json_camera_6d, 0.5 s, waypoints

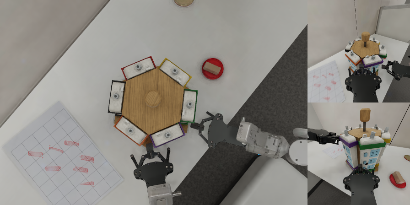R 107 60 846, -93 -23 28, 26 -96 9, 0. L -9 107 766, -18 -88 43, 98 -18 3, 0. Camera 951, 0 -9 -100
{"right": {"position": [0.107, 0.060, 0.846], "rotation": [-0.248, -0.154, -0.956, 0.261, -0.961, 0.087], "gripper": 0.000}, "left": {"position": [-0.009, 0.107, 0.766], "rotation": [-0.053, -0.429, -0.902, 0.983, -0.183, 0.029], "gripper": 0.000}}

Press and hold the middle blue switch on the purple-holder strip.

{"right": {"position": [0.109, 0.061, 0.846], "rotation": [-0.249, -0.154, -0.956, 0.263, -0.961, 0.086], "gripper": 0.000}, "left": {"position": [0.051, 0.091, 0.768], "rotation": [-0.126, -0.406, -0.905, 0.931, -0.363, 0.034], "gripper": 0.000}}
